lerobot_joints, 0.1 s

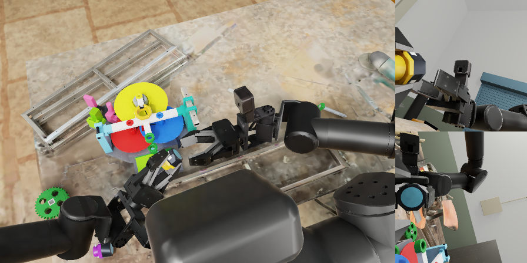R joints -43 -71 69 -123 -74 -5 40, 319 -49 255, -2 100 0, 97 2 -26, 55. L joints 94 128 46 -125 -14 -2 63, 317 1 248, 40 -83 40, -22 -51 -83, 40. Camera 12 44 877, 48 -18 -86, -35 -94 0
{"right_j1.pos": -43.2, "right_j2.pos": -70.9, "right_j3.pos": 68.6, "right_j4.pos": -123.4, "right_j5.pos": -73.8, "right_j6.pos": -4.8, "right_j7.pos": 40.2, "right_grip.pos": 51, "left_j1.pos": 94.3, "left_j2.pos": 128.1, "left_j3.pos": 46.1, "left_j4.pos": -124.7, "left_j5.pos": -13.8, "left_j6.pos": -2.2, "left_j7.pos": 62.6, "left_grip.pos": 37}

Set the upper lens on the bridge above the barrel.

{"right_j1.pos": -43.5, "right_j2.pos": -69.5, "right_j3.pos": 68.7, "right_j4.pos": -123.9, "right_j5.pos": -73.5, "right_j6.pos": -3.7, "right_j7.pos": 38.7, "right_grip.pos": 50, "left_j1.pos": 94.3, "left_j2.pos": 128.1, "left_j3.pos": 46.1, "left_j4.pos": -124.7, "left_j5.pos": -13.8, "left_j6.pos": -2.2, "left_j7.pos": 62.6, "left_grip.pos": 0}
